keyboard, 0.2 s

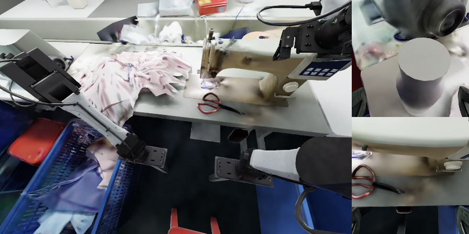R 316 244 312, 10 88 47, 98 -2 -17, 98. L -697 435 497, -69 51 51, 60 0 80, 98. Camera 556, -6 87 48, 100 7 0

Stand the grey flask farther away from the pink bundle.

L> a8 f12 w7
